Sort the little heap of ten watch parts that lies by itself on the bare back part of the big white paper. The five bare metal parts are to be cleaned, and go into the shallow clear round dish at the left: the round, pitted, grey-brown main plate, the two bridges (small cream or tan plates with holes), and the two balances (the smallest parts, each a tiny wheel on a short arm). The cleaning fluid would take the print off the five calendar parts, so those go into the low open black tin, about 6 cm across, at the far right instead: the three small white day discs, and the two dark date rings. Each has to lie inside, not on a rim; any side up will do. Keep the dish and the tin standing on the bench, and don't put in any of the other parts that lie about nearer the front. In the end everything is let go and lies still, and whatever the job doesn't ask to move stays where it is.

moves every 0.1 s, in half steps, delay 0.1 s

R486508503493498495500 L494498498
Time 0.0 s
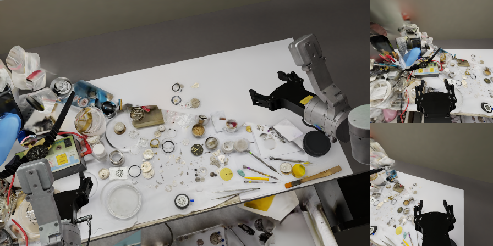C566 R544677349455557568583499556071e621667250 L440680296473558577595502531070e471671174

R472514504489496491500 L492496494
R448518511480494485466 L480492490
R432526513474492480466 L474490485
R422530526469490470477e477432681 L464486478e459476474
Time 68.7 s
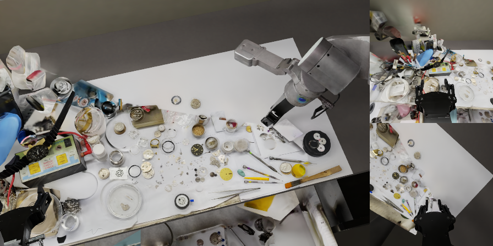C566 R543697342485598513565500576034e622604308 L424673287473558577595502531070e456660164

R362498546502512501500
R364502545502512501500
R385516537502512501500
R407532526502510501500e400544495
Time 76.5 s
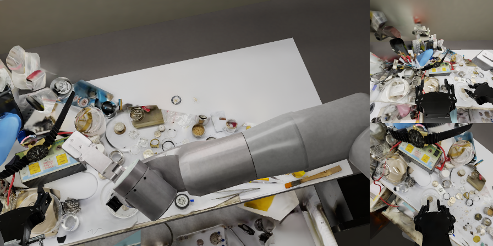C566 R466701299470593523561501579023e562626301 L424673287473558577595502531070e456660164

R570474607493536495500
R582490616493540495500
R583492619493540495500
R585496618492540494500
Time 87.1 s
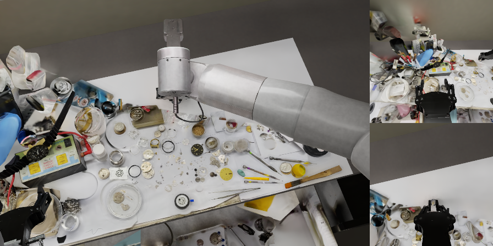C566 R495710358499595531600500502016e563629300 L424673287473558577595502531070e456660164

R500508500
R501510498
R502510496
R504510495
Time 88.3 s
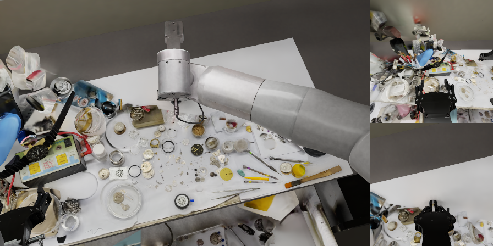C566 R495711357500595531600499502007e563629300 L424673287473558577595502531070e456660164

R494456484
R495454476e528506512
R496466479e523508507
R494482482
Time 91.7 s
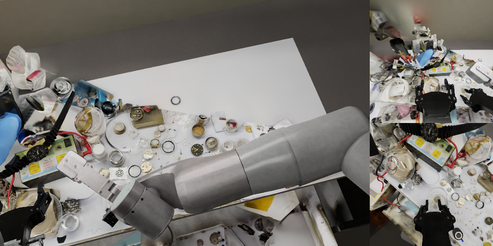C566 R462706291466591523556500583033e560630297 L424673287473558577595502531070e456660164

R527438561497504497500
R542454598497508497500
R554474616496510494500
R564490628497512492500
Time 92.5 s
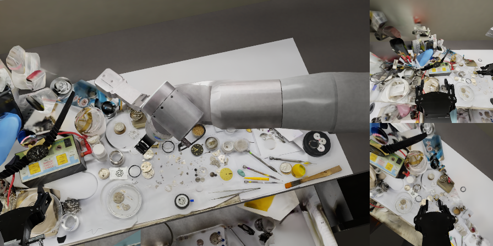C566 R481697327476595518563501578033e574621308 L424673287473558577595502531070e456660164

R563502626496512494500e512490507
R554520600496510494500
R545532584498508495500
R529536551497504497500
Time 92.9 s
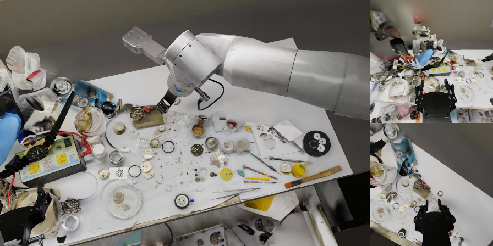C566 R492699349481597517568500574033e576619309 L424673287473558577595502531070e456660164

R518532529
R507518509
R504508502e496492500
hold
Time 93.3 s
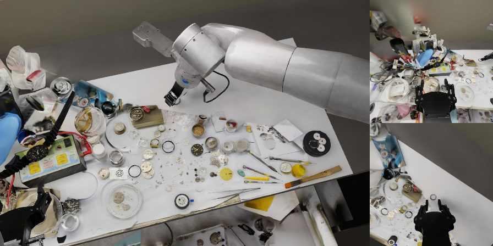C566 R496704355482597516569500573033e574620308 L424673287473558577595502531070e456660164

R500496504
R498496504
hold
hold
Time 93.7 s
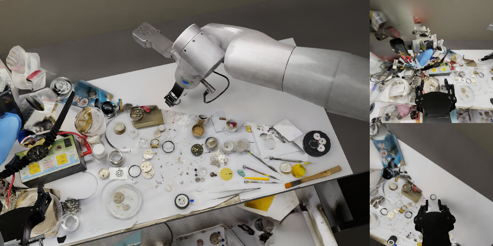C566 R496704355482597517569500573033e573619308 L424673287473558577595502531070e456660164

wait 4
R499506502
R496514505
R492522508
R492528510
R493526506
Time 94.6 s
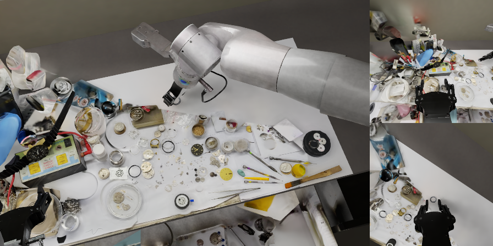C566 R494707357482597516568500573033e570619307 L424673287473558577595502531070e456660164

R496522505
R497516501
R500512500
R501512498
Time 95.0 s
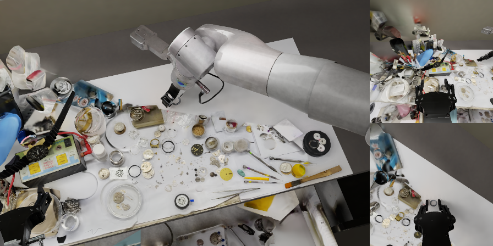C566 R493710357482597517569500573033e567620305 L424673287473558577595502531070e456660164

R503512497e499492502
R504510495e501492503
R507510499
R505510498501500498467
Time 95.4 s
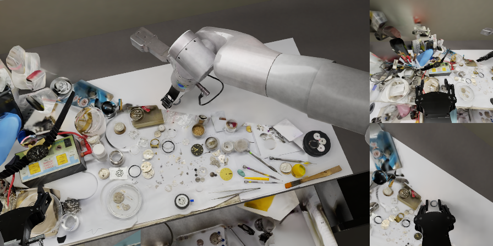C566 R493711357482597517569500573033e566619305 L424673287473558577595502531070e456660164

R505512498500500500467
R504510495500500500478
R504508495498500499478
R503500497498500499478
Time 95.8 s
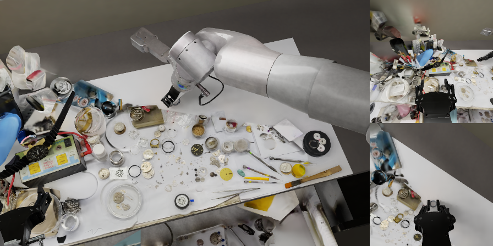C566 R493712357482597517569500573023e567619305 L424673287473558577595502531070e456660164

R502490501
R505474498
R507462499
R514456493
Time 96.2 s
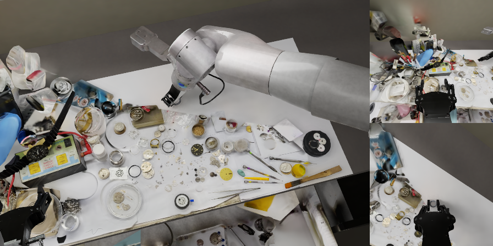C566 R494709357482597517569500573023e568618306 L424673287473558577595502531070e456660164

R522456490e546466524
R521466491e537468520
R519476501
R508488501
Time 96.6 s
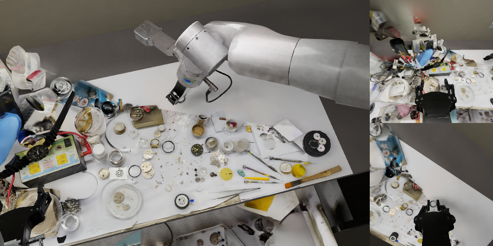C566 R497701354482597516569500573023e575613310 L424673287473558577595502531070e456660164

R504496502
hold
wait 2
R514490497
R525478493
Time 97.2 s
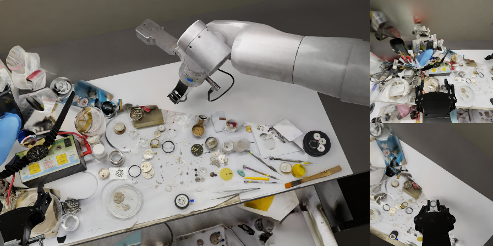C566 R499700354482597516569500573023e579612311 L424673287473558577595502531070e456660164

R549474486
R569476479
R598488472
R612492466
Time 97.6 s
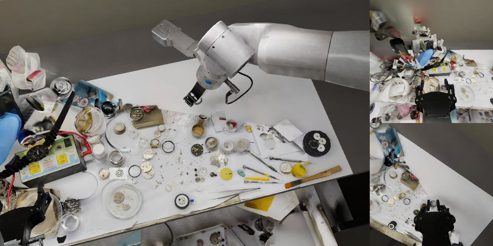C566 R511696349482597517568500573023e594609313 L424673287473558577595502531070e456660164

R624498463
R625500461
R625502461
R625502461
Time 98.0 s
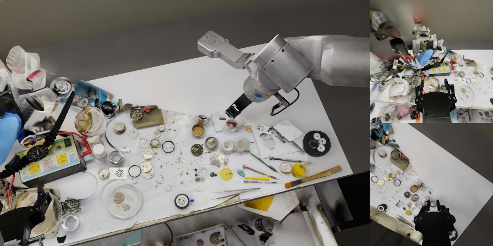C566 R532696342482597517568500573023e615607311 L424673287473558577595502531070e456660164

R625502459e618500445
R626502457e614500435
R621510455
R617518458
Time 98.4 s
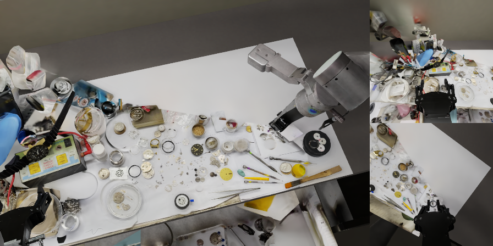C566 R556696334482597517568500573023e637605300 L424673287473558577595502531070e456660164

R598534463
R580546470
R550542478
R533536483
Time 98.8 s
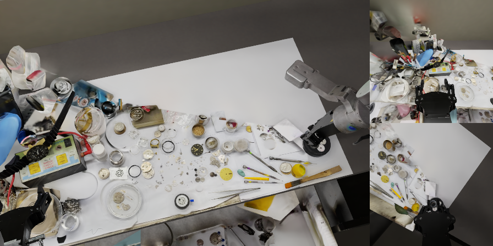C566 R574703328482597517569500573023e650604290 L424673287473558577595502531070e456660164

R515520491
R509508495
hold
hold
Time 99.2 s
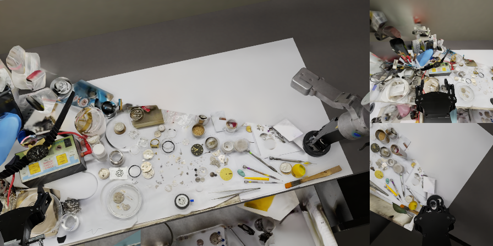C566 R575705327482597517568500573023e651604288 L424673287473558577595502531070e456660164

hold
R503502499500500500514
R503502499500500500508
R500502500500500500506
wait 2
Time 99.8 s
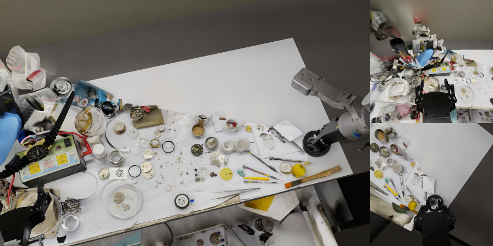C566 R576705327482597517569500573031e651604288 L424673287473558577595502531070e456660164

hold
R498482499
R500462500
R498432504502500501511
R498414506502502501511
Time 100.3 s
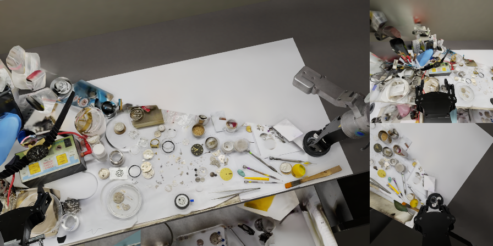C566 R576701326482597515569501573033e652603287 L424673287473558577595502531070e456660164

R496424509504500502508
R497442512
R500470506
R498488506
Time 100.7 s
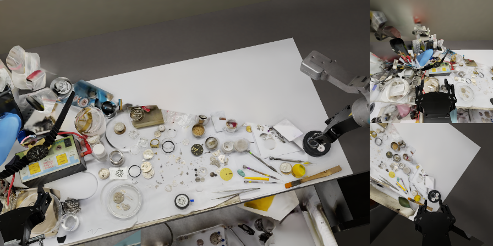C566 R576689327482597516569501573042e655601284 L424673287473558577595502531070e456660164

R499496502
R500496500
R500496500
R499496502
hold
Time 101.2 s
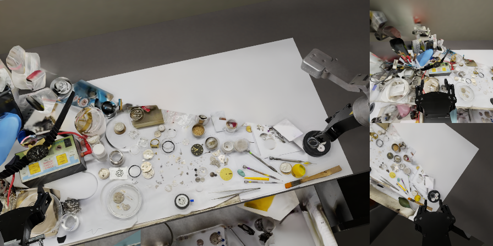C566 R576688327482597517569500573042e655601284 L424673287473558577595502531070e456660164

hold
hold
hold
hold
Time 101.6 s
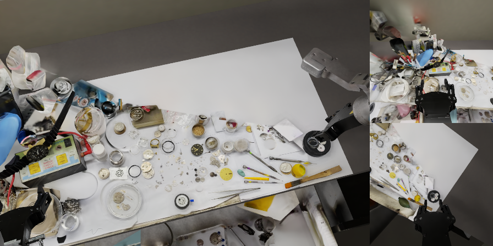C566 R576688327482597517569500573042e655601284 L424673287473558577595502531070e456660164

hold
hold
hold
hold
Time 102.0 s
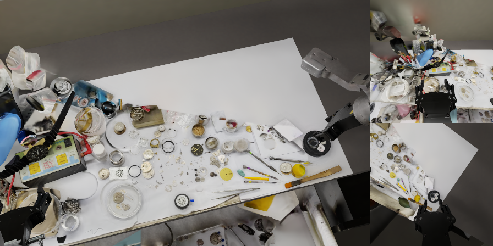C566 R576688327482597517569500573042e655601284 L424673287473558577595502531070e456660164

hold
hold
hold
hold
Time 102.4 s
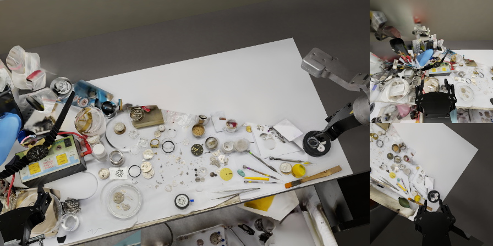C566 R576688327482597517569500573042e655601284 L424673287473558577595502531070e456660164

done
